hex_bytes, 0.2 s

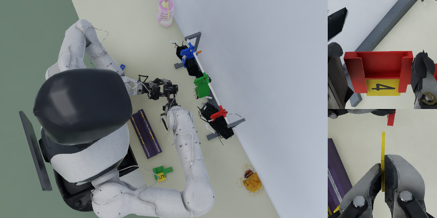R 37 1132 320, -14 84 52, 99 12 8, 2. L 34 1167 419, 98 22 4, -11 63 -77, 59. Camera 1330, 1 97 25, 100 -1 0

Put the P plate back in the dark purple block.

7107B37D58027707ADFFF800800800800800800D84
